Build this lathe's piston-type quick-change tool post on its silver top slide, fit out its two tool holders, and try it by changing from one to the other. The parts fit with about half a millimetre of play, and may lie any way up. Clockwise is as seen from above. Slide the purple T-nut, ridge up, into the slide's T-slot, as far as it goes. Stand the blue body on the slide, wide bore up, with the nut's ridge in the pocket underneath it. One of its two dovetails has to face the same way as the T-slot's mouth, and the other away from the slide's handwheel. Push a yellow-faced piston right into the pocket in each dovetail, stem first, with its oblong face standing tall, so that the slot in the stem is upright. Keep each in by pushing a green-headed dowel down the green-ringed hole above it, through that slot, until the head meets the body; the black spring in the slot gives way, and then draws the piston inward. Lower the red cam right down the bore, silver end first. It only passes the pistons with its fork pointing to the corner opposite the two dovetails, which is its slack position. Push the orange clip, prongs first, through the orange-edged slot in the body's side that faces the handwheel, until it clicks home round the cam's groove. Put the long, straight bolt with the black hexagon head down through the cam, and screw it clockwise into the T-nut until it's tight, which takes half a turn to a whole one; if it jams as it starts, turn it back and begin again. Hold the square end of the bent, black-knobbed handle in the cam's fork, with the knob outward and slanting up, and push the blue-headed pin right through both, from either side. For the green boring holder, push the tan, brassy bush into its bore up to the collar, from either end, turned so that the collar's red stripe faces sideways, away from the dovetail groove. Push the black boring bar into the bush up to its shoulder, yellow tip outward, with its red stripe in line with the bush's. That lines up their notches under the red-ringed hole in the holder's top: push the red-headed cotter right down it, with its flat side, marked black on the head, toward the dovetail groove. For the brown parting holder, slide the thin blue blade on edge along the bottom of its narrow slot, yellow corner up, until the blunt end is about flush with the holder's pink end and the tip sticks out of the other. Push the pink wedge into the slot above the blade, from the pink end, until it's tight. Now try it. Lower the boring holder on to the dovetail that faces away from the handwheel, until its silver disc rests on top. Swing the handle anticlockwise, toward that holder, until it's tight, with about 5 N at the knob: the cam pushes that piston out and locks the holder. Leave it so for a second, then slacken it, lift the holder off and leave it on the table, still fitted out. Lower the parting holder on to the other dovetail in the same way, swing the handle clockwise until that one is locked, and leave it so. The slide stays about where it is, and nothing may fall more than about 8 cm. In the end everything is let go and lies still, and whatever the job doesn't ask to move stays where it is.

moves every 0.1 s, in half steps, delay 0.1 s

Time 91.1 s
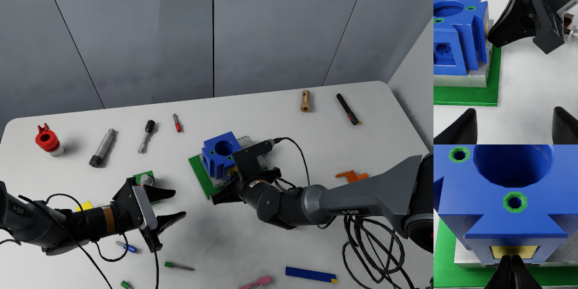C556 R513666331471572564591500541000 L482656308581541541546498411052

R499494506
R501494506
R501494508
R503494496
R506496489
R508496483502500500500
R508498483
R509500477
R510502471
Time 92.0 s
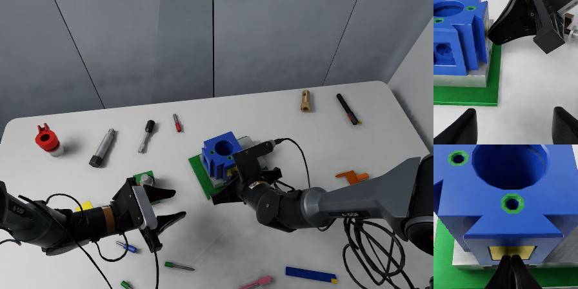C556 R514665331472570566592499540000 L482656308581541541546498411052

R512504467494496499500
R513508463492494499500
R511512465492494499500
R508512469492494499500
R504512472494496499500
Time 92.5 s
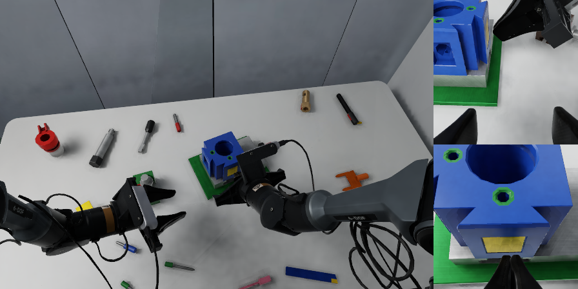C556 R515665330472569567592499539000 L482656308581541541546498411052

R503510474494496499500
R503510474494496499500
R505510474492496499500
R505510480494496499500
R500508486494496499500
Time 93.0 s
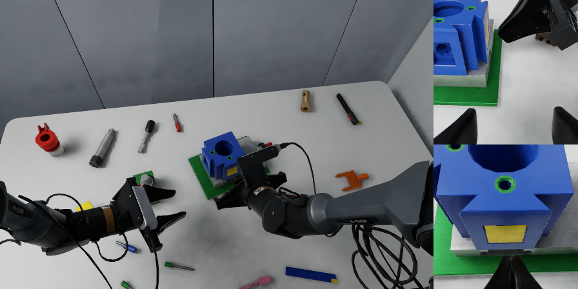C556 R516665328472570566592499540000 L482656308581541541546498411052

R499506490
R499502494
hold
hold
hold
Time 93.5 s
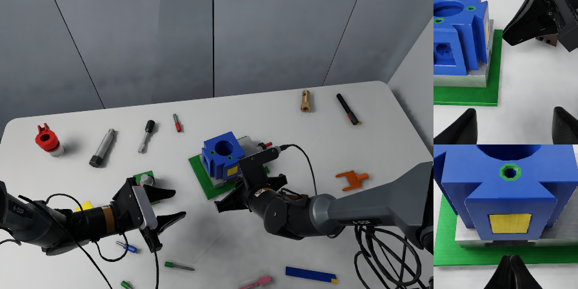C556 R516666326471571564591500541000 L482656308581541541546498411052

hold
L477490519496484503500
L455480536493470509500
L436478544490458511500
L425482545489450511500
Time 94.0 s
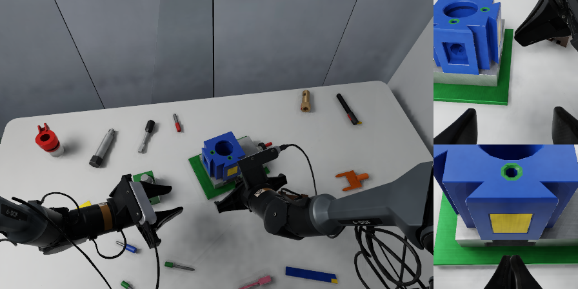C556 R516666326471571564591500541000 L479654311577544547552498415052

L421486536487448510500
L419488530485448508500
L416492523485448506500
L417494519485448504500
L416496513486448502500
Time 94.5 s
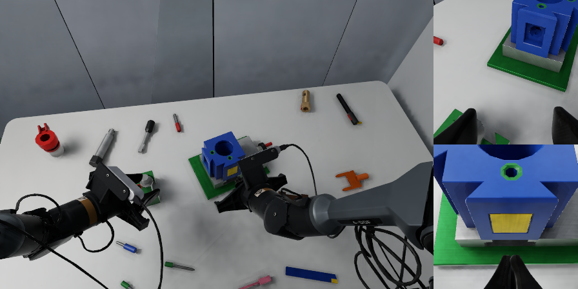C556 R516666326471571564591500541000 L465651317555553565577497437052

L414498509486448502500
L413500503486448500500
L413500499486448500500
L416502495484448498500
L416504491484448496500
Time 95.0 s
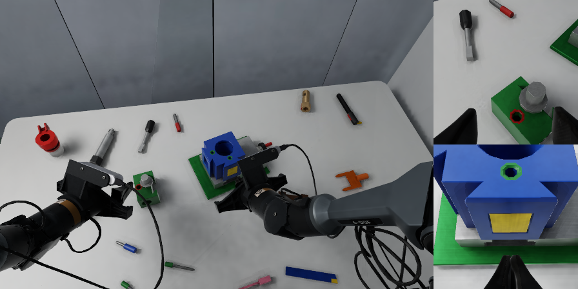C556 R516666326471571564591500541000 L449651318531560574594495466052

L417506485485448494500
L420506481485448494500
L422506478485448492500
L425508476485448492500
L427510472483450490500
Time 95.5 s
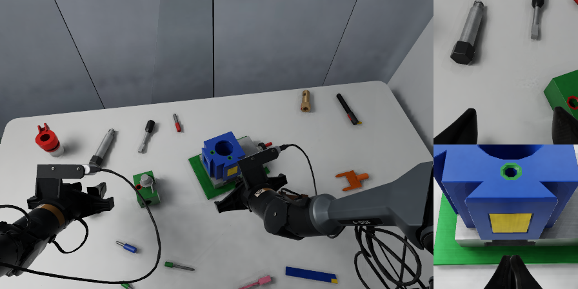C556 R516666326471571564591500541000 L435652316507567574600490499052

L430510468483450488500
L434510467484450486500
L438508468486450486500
L442508466488450486500
L446506467488450486500
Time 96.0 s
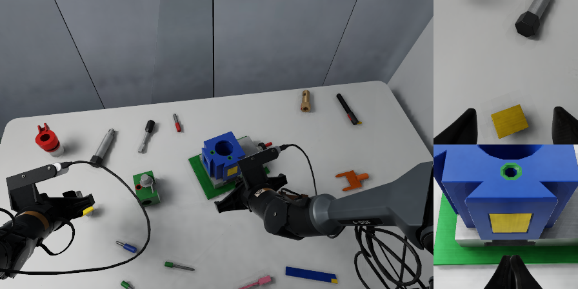C556 R516666326471571564591500541000 L422655309490575565594485532052

L450506467488452484500
L454506468486452484500
L458506468488452482500
L462506467488452480500
L468506468489452478500
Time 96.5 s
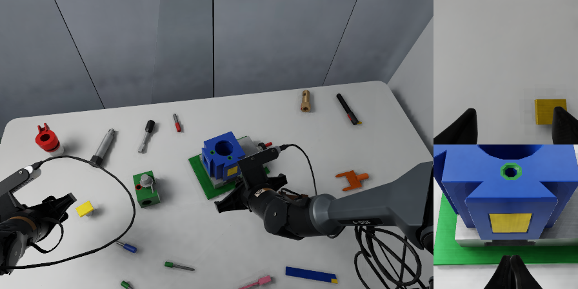C556 R516666326471571564591500541000 L414657302479583552577481561052

L472506470489454478500
L478506471489456476500
L482508471489458476500
L487508474489458474500
L491510477487458474500
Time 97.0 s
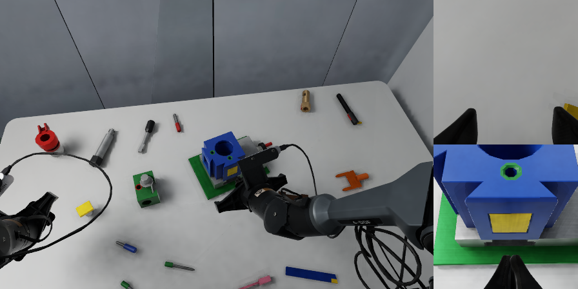C556 R516666326471571564591500541000 L410659296478589539552477582052

L497510479488456472500
L500510482488456470500
L504508486490456470500
L506508489490458468500
L509506495492458467500
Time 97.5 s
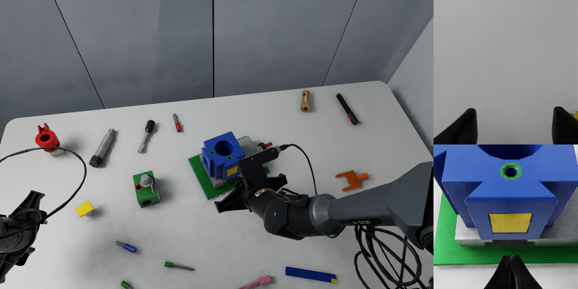C556 R516666326471571564591500541000 L410660293485595527523477595052

L512506498492460467500
L516504504493460465500
L517502508493460465500
L518500515493460463500
L520500519495462463500
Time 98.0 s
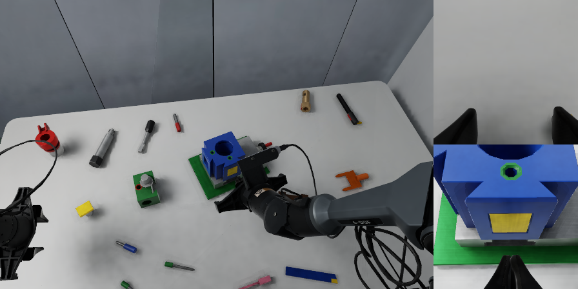C556 R516666326471571564591500541000 L412661294500598520493480598052

L521500523495462463500
L521498527497462461500
L522496533497464459500
L523496539497464459500
L527496542499468460500
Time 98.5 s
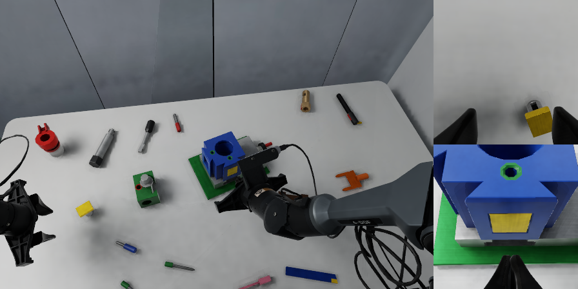C556 R516666326471571564591500541000 L415661300518596521465487593052

L525496542499470464500
L522496533500476470500
L519498527501480474500
L517498522501486478500
L517498520500488482500
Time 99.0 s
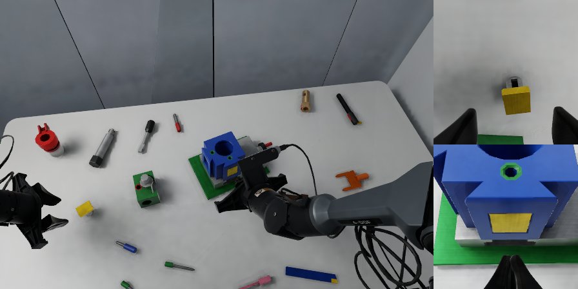C556 R516666326471571564591500541000 L418662307532591525447495585052

L518496518500490484500
L518496517500490484500
L518498517500490484500
L516496516500492486500
L513496512500496488500
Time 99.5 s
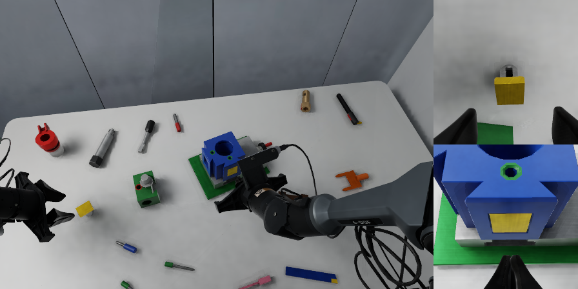C556 R516666326471571564591500541000 L420662310538588528441499581052

L511494508499498492500
L510494503499498494500
L508494503
L508494503
L508494503
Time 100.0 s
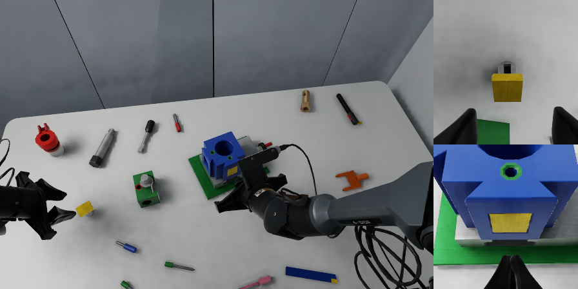C556 R516666326471571564591500541000 L420662311539588529440501580052

L508496503
L506498503
L504498501
hold
hold
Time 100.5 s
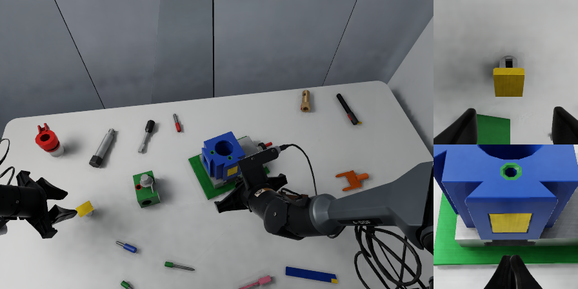C556 R516666326471571564591500541000 L421662311541587529440502580052

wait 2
L507518505502500500494
L513534508502500500494
L515542508
L511540506
L509534505499500504493
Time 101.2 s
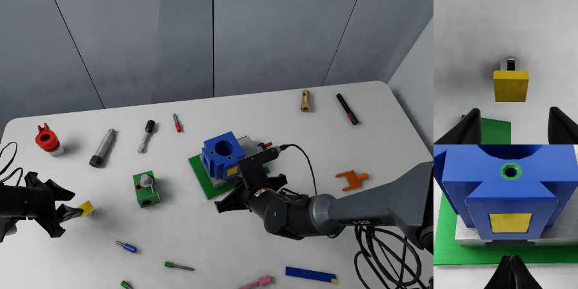C556 R516666326471571564591500541000 L424666312542586529439503579047

L508530503499500504493
L506526503
L502522500
L502522500
L502522500
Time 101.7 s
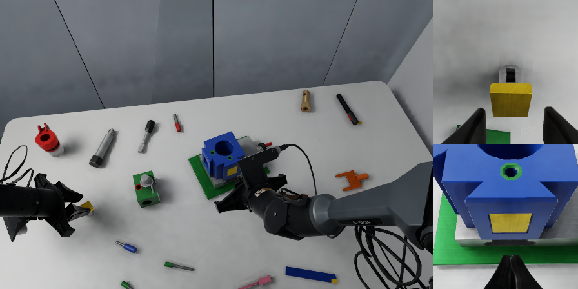C556 R516666326471571564591500541000 L426670314542586529439503579040

L502518498
L501516496
L501514496
L499512496
L499510494
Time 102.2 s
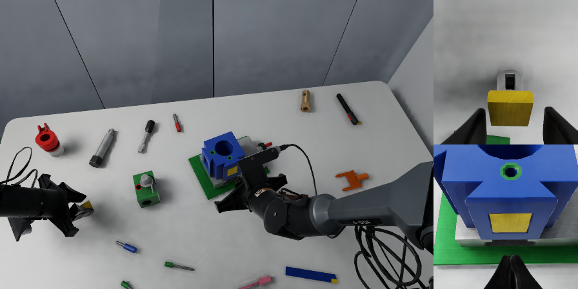C556 R516666326471571564591500541000 L426672315541586529439502579040

L497508494499502504461
L497506494499502504461
L497506494499500504475
L497506494500500502476
L497506494500500502476
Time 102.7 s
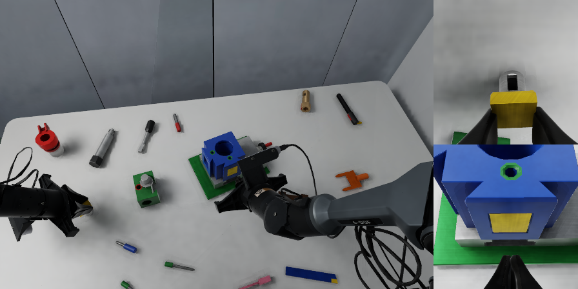C556 R516666326471571564591500541000 L427672315541586530439502579026

L497506494
L497506496
L499504496
L499504496
L501504496
L501504496
L501504496
hold
L500494500
L500484500
L500464498
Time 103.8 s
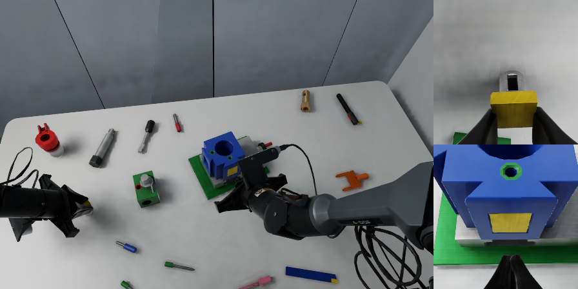C556 R516666326471571564591500541000 L427672315541586530439501579026

L500444498
L499448504
L503462506
L503474510
L500476512
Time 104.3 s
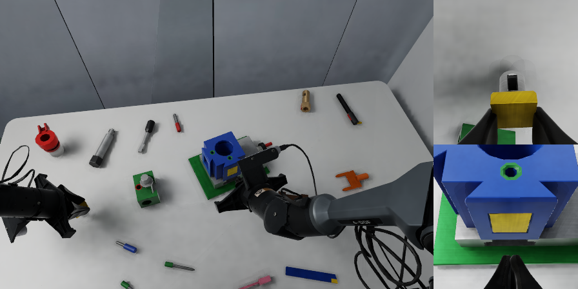C556 R516666326471571564591500541000 L427668313540587528439503579026

L500478512
L500478512504504499490
L501482510
L499488506
L499494504
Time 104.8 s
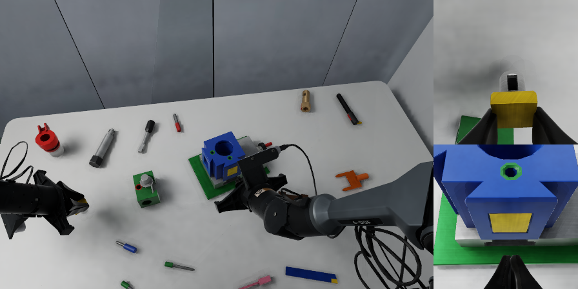C556 R516666326471571564591500541000 L427666314541587529440502580026

hold
hold
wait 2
L490508499502510512490
L478516499503520525490
L467520502503528535490
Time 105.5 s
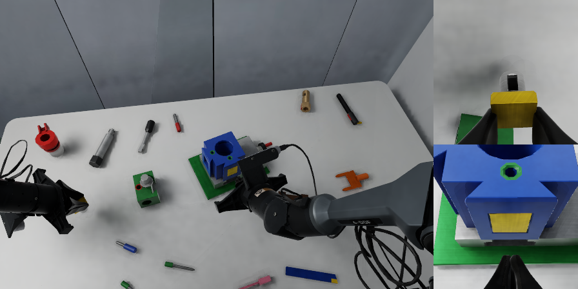C556 R516666326471571564591500541000 L426666314540587528441501581026

L463522505505534539490
L462520509507536539490
L462520511507536539490
L462518515507536539490
L461516519507536539490
